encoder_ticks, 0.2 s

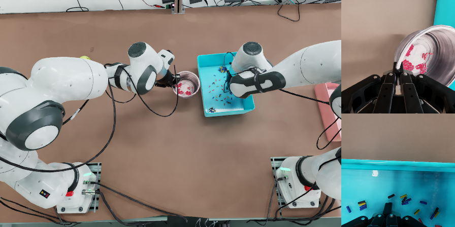R joints 33 22 -2 -133 1 156 116, 441 -251 20, 0 0 -100, -100 -9 0, 2. L joints -33 21 -13 -124 -24 158 -28, 418 47 113, 2 -35 -94, 6 -93 35, 6. Camera -20 55 1069, 30 1 -96, -3 -100 -2
2424,2296,2026,533,2056,3819,3362,2,1674,2285,1894,640,1778,3844,1725,6

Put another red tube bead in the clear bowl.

2441,2197,2028,541,2053,3710,3382,0,1674,2285,1894,640,1778,3844,1725,0
